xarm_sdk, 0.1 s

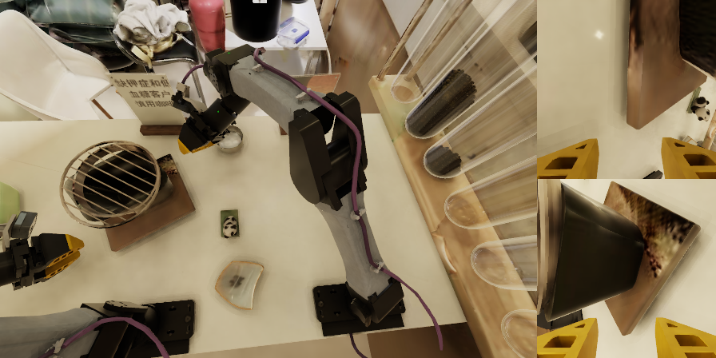R 355 134 111, -39 74 -55, 57 -28 -77, 31. L 152 371 57, 35 -65 -68, 34 -59 74, 35. Camera 62 -1 563, 41 -9 -91, -9 -99 6
right.set_servo_cartesian([354.6, 133.8, 110.9, -125.5, -18.3, 40.4])
right.set_gripper_position(285)
left.set_servo_cartesian([152.1, 371.2, 56.8, 132.6, 0.6, 29.2])
left.set_gripper_position(319)

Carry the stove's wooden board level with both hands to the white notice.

right.set_servo_cartesian([352.9, 133.0, 105.9, -125.4, -17.5, 40.6])
right.set_gripper_position(281)
left.set_gripper_position(318)
